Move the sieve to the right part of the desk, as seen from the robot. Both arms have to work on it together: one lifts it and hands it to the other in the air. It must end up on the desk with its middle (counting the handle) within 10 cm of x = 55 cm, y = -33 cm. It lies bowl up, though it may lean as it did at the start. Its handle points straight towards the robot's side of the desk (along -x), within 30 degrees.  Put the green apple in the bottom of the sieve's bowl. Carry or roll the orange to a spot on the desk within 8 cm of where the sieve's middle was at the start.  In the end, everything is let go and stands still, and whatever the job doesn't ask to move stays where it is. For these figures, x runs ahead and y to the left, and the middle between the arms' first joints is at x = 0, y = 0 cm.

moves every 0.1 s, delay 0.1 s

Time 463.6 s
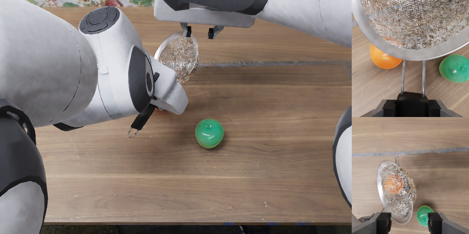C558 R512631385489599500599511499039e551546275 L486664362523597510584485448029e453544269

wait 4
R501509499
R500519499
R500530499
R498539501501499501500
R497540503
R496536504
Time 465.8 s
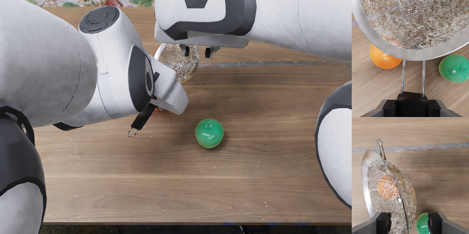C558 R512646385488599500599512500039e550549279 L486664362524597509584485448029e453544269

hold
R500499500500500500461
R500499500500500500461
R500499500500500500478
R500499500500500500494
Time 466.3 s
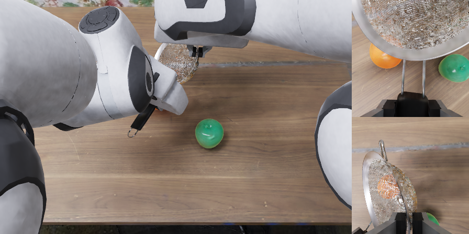C558 R511646385488599500599512500006e550549279 L486664362524597509584485448029e453544269

R500499500500500500494
R500499500500500500494
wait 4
L500500500500500500540
L500500500500500500540
L500501500500500500538
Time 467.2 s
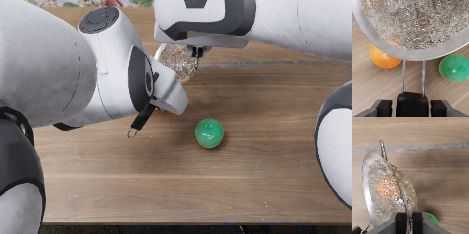C558 R511646385488599500599512501006e550549279 L486664362524597510584485448061e453544269

L499502500500500500517
L499502500500500500505
L499502500
hold
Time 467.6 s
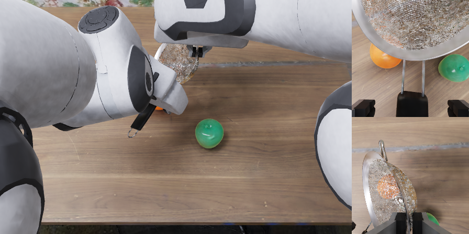C558 R512646385488599500599512501006e550549279 L486664362524597509584485448075e452543268

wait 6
R504501500 L499491500
R509502500500499500494 L496482500
R525504500500496501494 L496479507499497503500
R539506500499494501494 L496478512497495505500
R561510499499491502494 L501493526493490509500
R576513498499488502494 L507508539491487513500
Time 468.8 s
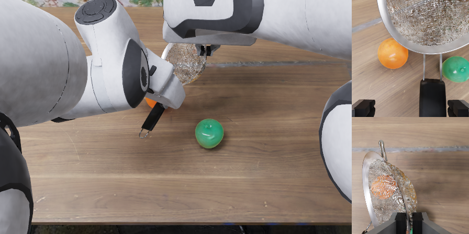C558 R521647386489599500599511506006e553549280 L484659365520598510586487451075e453544269

R585514496499487503494 L512523548490485515500
R587514495499486503494 L516535553490485516500
R585514495499486503494 L515536547492487513500
R581514495499485503494 L513531540494490511500
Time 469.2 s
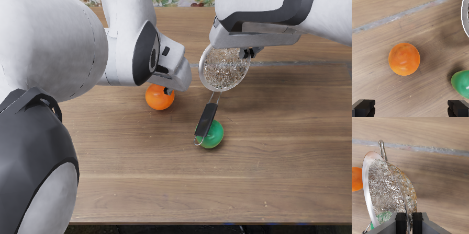C558 R548651387488599498597512520006e561549280 L486664375507600503593495464075e457549275

R575519495499486503494 L508520528496493508500
R571524497499486504494 L505510519498496505500
R565532498498487504494 L503503512499497504500
R561537500498488504494 L503499508499498503500
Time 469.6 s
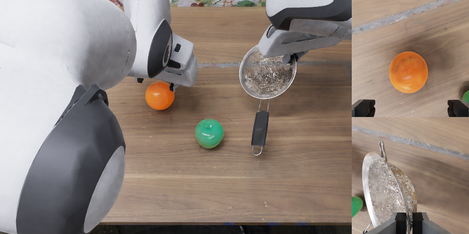C558 R573655385488599496593513534006e568551281 L487669381502600501595498468075e462556282

R553541504498490504494 L503499506498498503500
R547543507499491503494 L503499505498499502500
R533542508500493503494 L503501504
R523541509500495502494 L502502503
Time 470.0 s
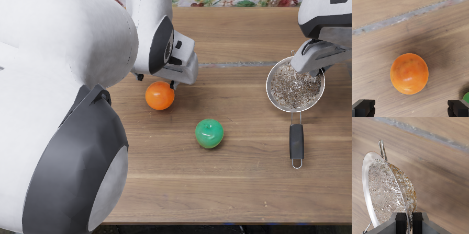C558 R589666384487599493589515543006e574555286 L488668382501600500595499469075e463557282

R511535509500497502494 L501503502
R504529508
R501521508
R500516507
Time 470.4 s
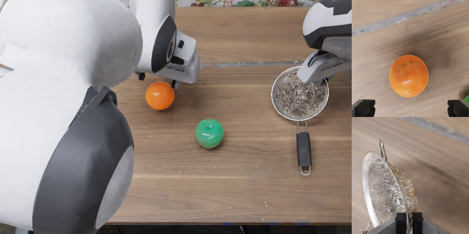C558 R592674384486599492588516545006e577560289 L488669382500600499595500469075e463558283

R500511507 L499498499
R500508506 L499498499
R500506505 L500498499
R499506505 L500498499
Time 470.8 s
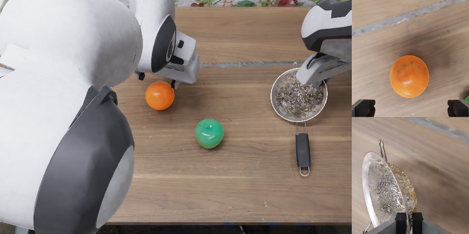C558 R592675385486599492588516545006e577561290 L488669382500600500595500469075e463558283

R499506505501500501540 L500498499
R499507504501500501540 L500498498
R499506504501500501535 L500498498
R500505503500500501513 L500499498
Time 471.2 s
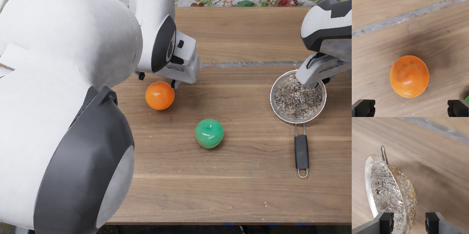C558 R592676386486599493588516546047e577562291 L488669383500600500595500469075e463558283

R500504502 L500499498
L500499498
L500499498
L500499498
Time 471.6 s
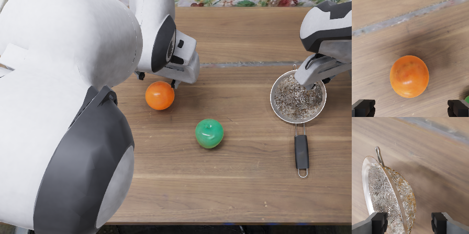C558 R592677386485599493588516545047e578563291 L488669383500600500595500469075e463558283

R500498499
R500498499
R500499498
R500499498
R500499498
R500499498
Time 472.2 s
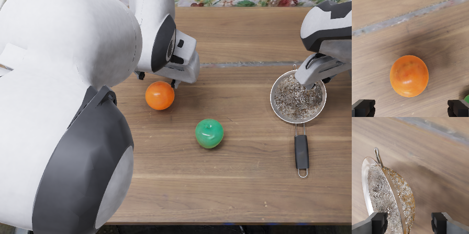C558 R592677387485599493588516546047e578563291 L488669382500600499595500469075e463558283

R500499498
R500499498
R500499498
R500499498
R500499498
R500499498
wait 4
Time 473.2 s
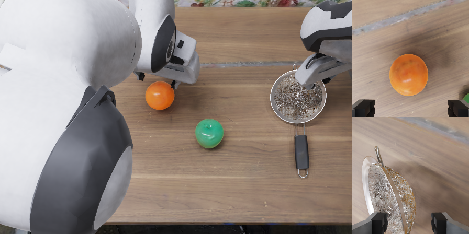C558 R592677386485599493587517546047e578563291 L488669382500600499595500469075e463558283

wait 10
L500507505
L501514510
L501524513
L502534516
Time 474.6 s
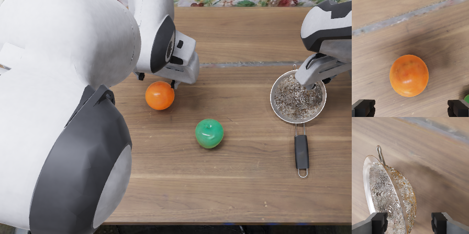C558 R592677386485599493587517545047e578562291 L488670382501600500595499469075e463559284

L503538516
L504539514
L505534512
L505527511
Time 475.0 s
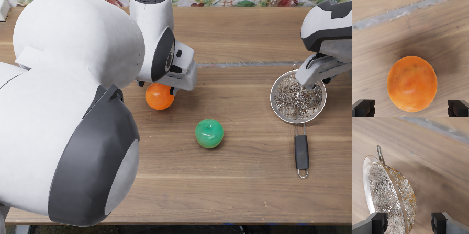C558 R592677386485599493587517545047e578562291 L487680384499600499595500468075e464563287

L505519511
L504513510
L504509510
L504506509
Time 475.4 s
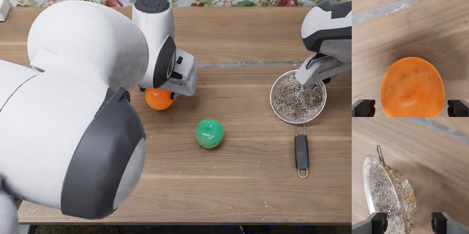C558 R592677386485599493587517545047e578562291 L488684384499600499595501468075e465566289

L504505509
L504505508
L504506508
L503506507
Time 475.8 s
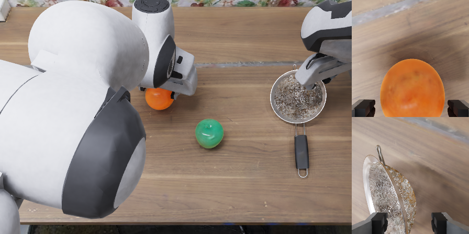C558 R592677386485599493587517545047e578562291 L488684385500600500595500469075e465567290

L502505505
L501503503
hold
hold
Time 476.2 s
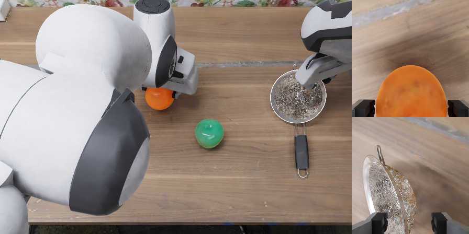C558 R592677386485599493587517545047e578562291 L489686387500600500595500469075e466569291

L500497499
L499497498
L499498497
L499498497
L499498497
L499498498
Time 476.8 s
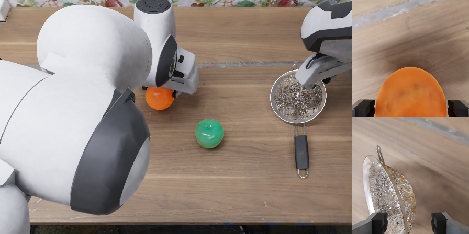C558 R592677386485599493587517546047e578562291 L489686387500600500595499469075e466569291

L499498498
L499498499
L499498499
L499498499
L500498499
L500498499
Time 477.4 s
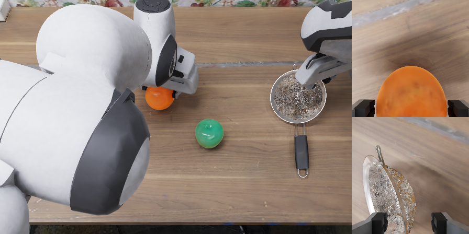C558 R592677386485599493587516546047e578562291 L489685387500600499595499469075e466569291

hold
hold
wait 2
L499501498500500501495
L499501498500500501495
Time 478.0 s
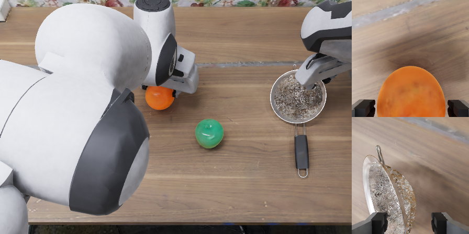C558 R592677386485599493587516546047e578562291 L489685387500600499595499469075e466569291

L500501498500500501495
L500501499500500501495
L500501499500500501495
L500501499500500501495
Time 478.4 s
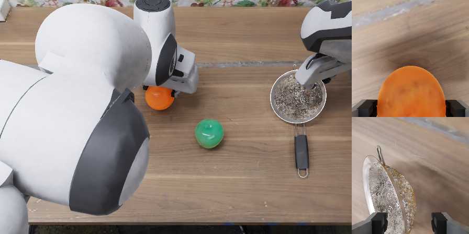C558 R592677386485599493587516546047e578562291 L489685386500600499595499469069e466569291

L500501499500500501508
hold
hold
hold
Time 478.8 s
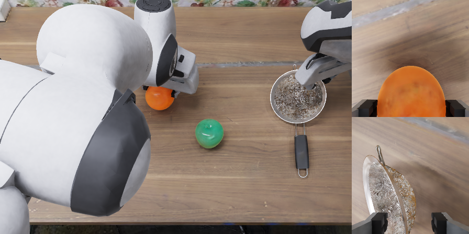C558 R592677386485599493587516546047e578562291 L489685386500600499595500468069e466568290

hold
R501491501 L495493499
R502481501 L491485498
R495471497500500500531 L480476497
R488462493500500500531 L471469496
R471463481500502500519 L455469493
R456467471500504500500 L443473490
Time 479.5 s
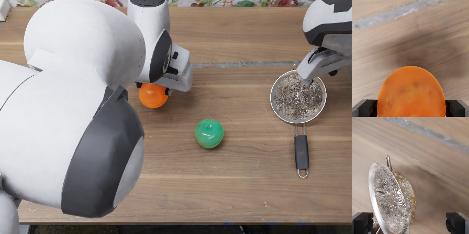C558 R591669387486599495587514546078e576558288 L482679386498600499595502470069e463564288

R439476461502510500500 L429482487
R429483455506515499500 L422488485
R424489451510522499500 L419492485502501498500
R423492447512527498500 L419494487503502498500
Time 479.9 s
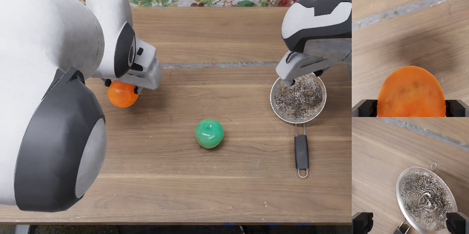C558 R572664378488599501592510538078e568549279 L459676382498600497596501471069e454558286

R425493445513531498500 L422495488503502498500
R427493445514532498500 L424496489503502498500
R433493449514531497500 L431500491504502498500
R454493460511524498500 L456500496504502498500
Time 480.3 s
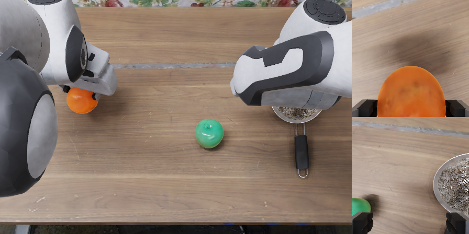C558 R548664365495598518599503511078e559542269 L434676377499600496596500471069e446555285

R462494467509521498500 L461504498504502498500
R473494475508518499500 L480503502504502498500
R470498477508518499500 L481509503505502499500
R473500481506515500500 L489507505505502499500
